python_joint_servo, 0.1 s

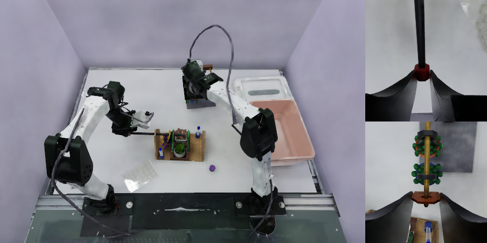R joints 34 119 109 -43 17 21, 448 -46 153, 64 7 -76, 12 -99 1, 41. L joints -9 91 75 -72 21 84, 272 236 124, -2 -35 -94, -100 5 1, 22. Camera -174 6 948, 52 0 -86, 0 -100 0
right.servo_j([0.599, 2.075, 1.898, -0.754, 0.304, 0.371])
right.gripper.move(0.041)
left.servo_j([-0.166, 1.586, 1.308, -1.264, 0.358, 1.460])
left.gripper.move(0.022)

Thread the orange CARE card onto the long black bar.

right.servo_j([0.639, 1.923, 1.721, -0.702, 0.318, 0.358])
right.gripper.move(0.000)
left.gripper.move(0.000)
